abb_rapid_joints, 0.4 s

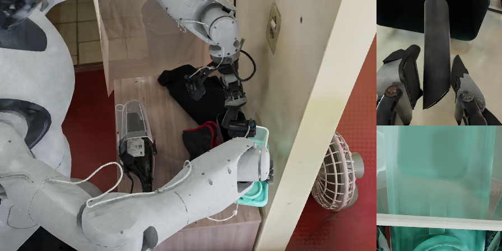R joints 18 -44 -22 -80 -14 -37 38, 540 -184 262, 25 42 -87, 95 -26 15, 110. L joints -18 -75 16 -66 134 -45 51, 542 30 301, 17 -22 -96, -7 97 -23, 29. Camera 286 -775 1257, 10 61 -79, 99 -15 0
T_ROB_R: MoveAbsJ [17.9,-44.4,-22.0,-80.1,-14.3,-36.9,38.0], vmax, fine, tool0;
T_ROB_R: g_MoveTo 109.9;
T_ROB_L: MoveAbsJ [-18.5,-74.9,16.0,-65.6,134.4,-45.1,51.2], vmax, fine, tool0;
T_ROB_L: g_MoveTo 29.4;

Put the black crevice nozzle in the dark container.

T_ROB_R: g_MoveTo 69.7;
T_ROB_L: MoveAbsJ [-20.1,-80.1,18.6,-61.9,136.7,-45.8,53.4], vmax, fine, tool0;
T_ROB_L: g_MoveTo 0.0;
